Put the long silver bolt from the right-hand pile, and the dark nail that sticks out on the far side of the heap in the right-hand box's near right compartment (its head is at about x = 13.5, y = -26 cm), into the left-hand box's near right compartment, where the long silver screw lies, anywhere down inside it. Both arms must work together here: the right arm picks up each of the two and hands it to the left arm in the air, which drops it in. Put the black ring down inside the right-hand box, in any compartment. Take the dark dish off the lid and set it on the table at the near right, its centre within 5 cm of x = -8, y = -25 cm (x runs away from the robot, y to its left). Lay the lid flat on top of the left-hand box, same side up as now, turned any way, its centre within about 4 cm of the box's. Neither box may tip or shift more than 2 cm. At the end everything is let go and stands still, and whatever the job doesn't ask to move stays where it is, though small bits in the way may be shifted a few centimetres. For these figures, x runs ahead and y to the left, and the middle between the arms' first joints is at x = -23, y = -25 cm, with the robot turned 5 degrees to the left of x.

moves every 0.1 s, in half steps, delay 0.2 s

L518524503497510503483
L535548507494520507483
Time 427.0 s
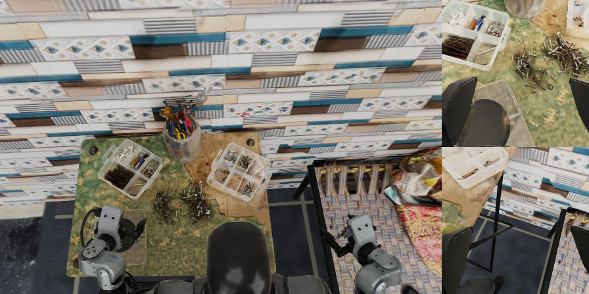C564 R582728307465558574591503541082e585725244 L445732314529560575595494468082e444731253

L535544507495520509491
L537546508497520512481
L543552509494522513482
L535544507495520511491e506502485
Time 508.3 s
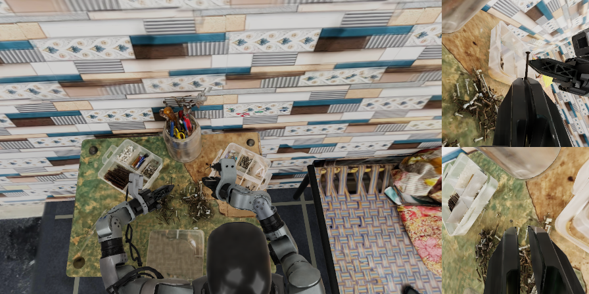C564 R493750346445561556581556518008e547733291 L470741338578523559551423462000e442726270

R501524504499512479500 L467508508500496523500
R501526504500514477500 L462508510500496525500
R497530503499514475500 L458510511498496531500
R499522504499510479500 L467506508498496522500
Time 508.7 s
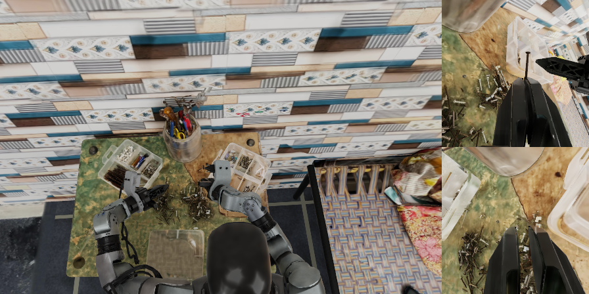C564 R492754347457568559588546511008e543732291 L465744339574534558561430463000e441723272

R501524504499512479500e470494496 L465506507500498523500
R499526504500512477500e466492495 L462508509500498525500
R499528504499514473500 L456508511500496531500
R507522506502512478500 L465508507500496523500
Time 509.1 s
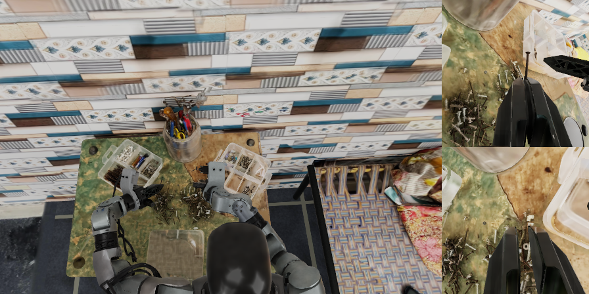C564 R491758347469574560594535505008e538731291 L461745340569545557570439463000e440720273

R503524503500512477500 L464506509500496523500
R501524504500514475500 L460506510499496527500
R497528503499514473500 L454506510500496531500
R503524503499512479500 L463506507500496523500
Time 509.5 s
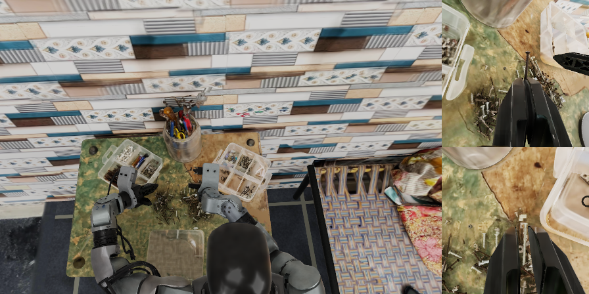C564 R490762348485578561598521496008e532728291 L456748342561556557579451464000e439718275

R508516502501506488500 L462506509500496523500
R508506502502502494500 L460504510499496527500
L452506510500496531500
L461504506500496525500
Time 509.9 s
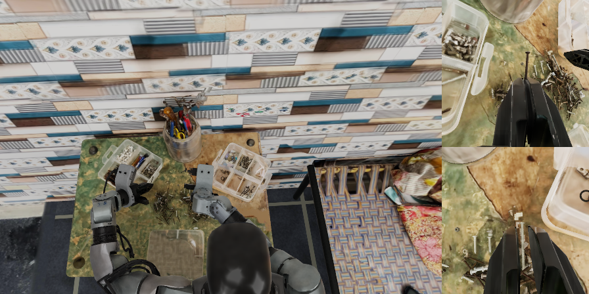C564 R490766348494579561599514491008e528725292 L453749342554563556584459464000e439716276

L461504508500496525500
L458504509501496527500
L452506510500496531500
L459502508500496523500
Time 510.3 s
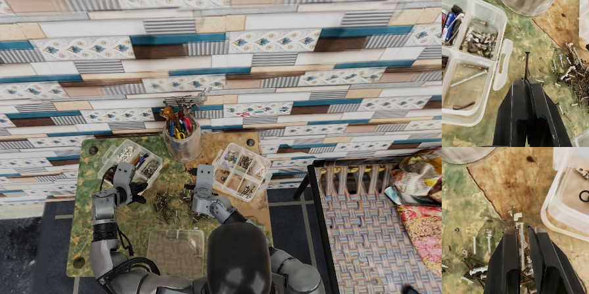C564 R491766348495579561599513491008e528725292 L448751343545571554589471464000e439715277

L461502508500496523500
L457508507501496525500
L454508508500496529500
L458506509501496525500
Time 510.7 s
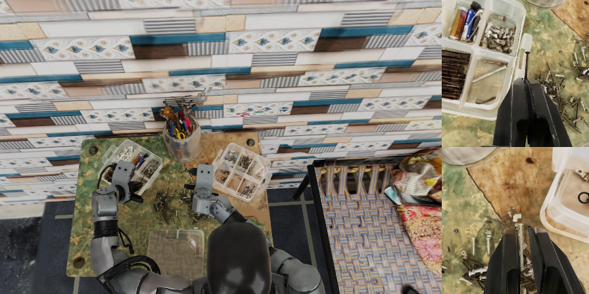C564 R491765348495579562599513491008e528725292 L444754344536577553591483463000e439714278

L467510508501496519500
L474514505503496513500
L480514507504496509500
L480514505502496509500
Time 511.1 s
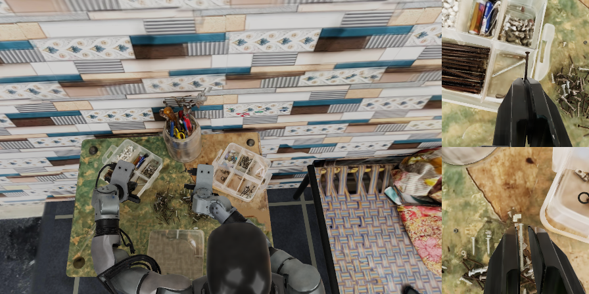C564 R491765348495579562599513492008e528725292 L440756345526581553593494463000e439714279

L481512503502496509500
L481510503500496508500
L482508504502496507500
L482508504501496504500e506512502
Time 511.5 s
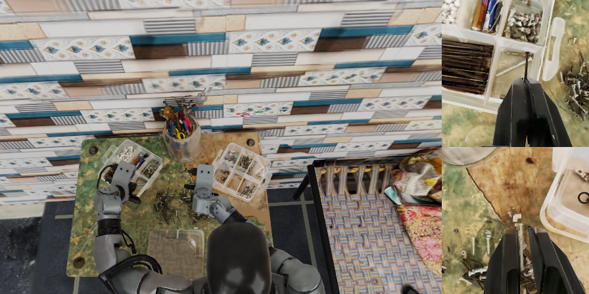C564 R491765348495579562599513492008e528725292 L438760345523582553593498463000e440715280

L484504504503498505500
L483504502503496505500
L483502502503496503500
L486502505
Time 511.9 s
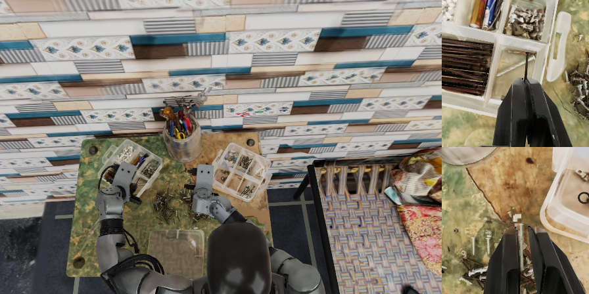C564 R491765348495579562599513492008e528725292 L438762345522582552593499463000e441717280

L486502505
L487502503
L489502503
L487504501
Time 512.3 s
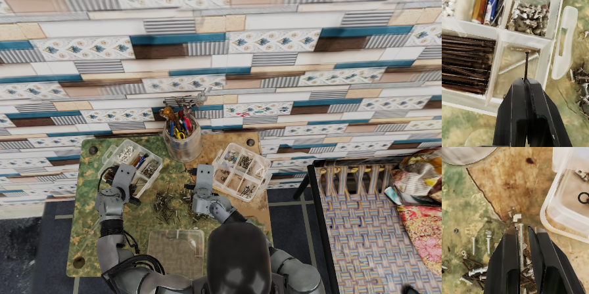C564 R491765348495579562599513492008e528725292 L438764345522582553593499463000e441718280

L487506501
L487506501
L487504503
L487504501
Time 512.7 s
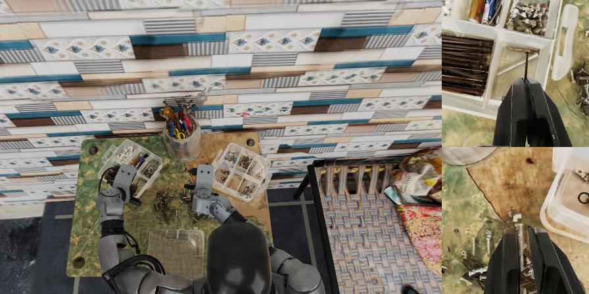C564 R491765348495579562599513492008e528725292 L438765345523582553593498463000e442718280

L487502501
L487500501501496504514
L487498501501496504512
L487498501501496502508
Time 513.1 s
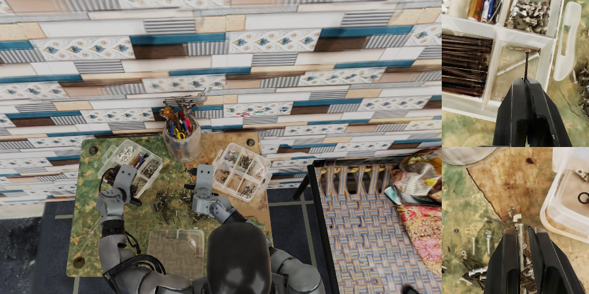C564 R491765348495579562599513492008e528725292 L438766346522582553593499463002e442719280

L490498499
L490498499
L490498499
L490498499
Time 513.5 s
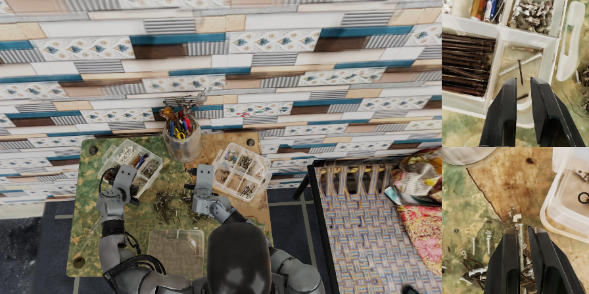C564 R491765348495579562599513492008e528725292 L437766346521582554593500464012e442719280

L490498499
L492498500
L494498500
L496498501
L496498501
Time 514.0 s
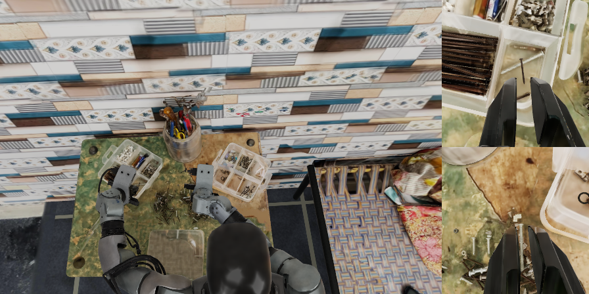C564 R491765348495579562599513492008e528725292 L437766346521582554593500464012e442719280

L496498501
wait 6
R498504499
R498506499
R500510500
R498510499500498500500
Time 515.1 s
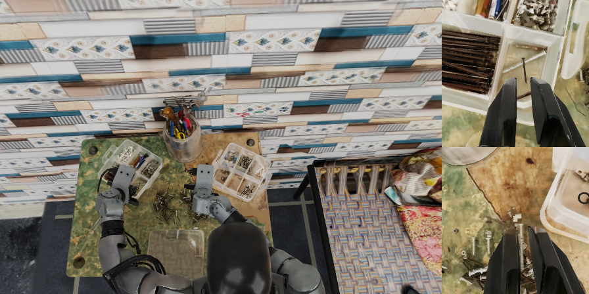C564 R491766348495579562599513491008e528725292 L436766346520582554594500465012e442719280

R496508499
R496508499500496500500
R499510498
R498510499
